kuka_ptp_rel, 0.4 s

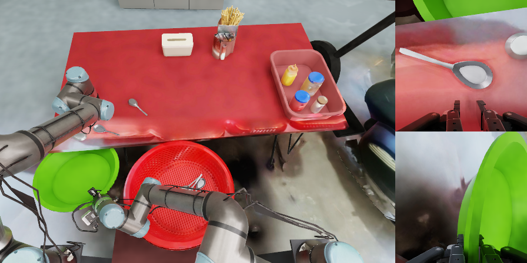R joints 158 -23 59 -166 -102 111, 282 413 -28, 43 50 -75, 57 49 66, 18. L joints 73 -57 92 -124 -90 -14, 658 434 43, -1 0 -100, 5 100 0, 25. Camera -2 -2 1078, 49 -4 -87, -2 -100 3

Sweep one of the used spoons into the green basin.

R: GRIP(0.2)
L: PTP_REL {A1 -0.41, A2 -0.20, A3 3.02, A4 -3.09, A5 0.28, A6 1.05}
L: GRIP(25.9)
